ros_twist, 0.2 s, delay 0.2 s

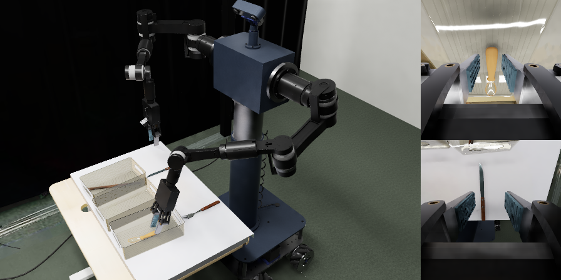R 424 -238 174, 1 0 -100, -9 -100 0, 43. L 646 120 35, 37 -5 -93, 13 99 0, 33. Base. Camera 1209 1198 1280, -51 -65 -56, -79 62 0

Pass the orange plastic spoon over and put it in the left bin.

right_twist: {linear: {x: 0.000, y: 0.000, z: 0.000}, angular: {x: 0.00, y: 0.00, z: 0.00}}
right_gripper: {position: 0.045}
left_twist: {linear: {x: -0.060, y: 0.008, z: 0.196}, angular: {x: 0.00, y: 0.00, z: 0.00}}
left_gripper: {position: 0.034}
cmd_vel: {linear: {x: 0.000, y: 0.000}, angular: {z: 0.00}}
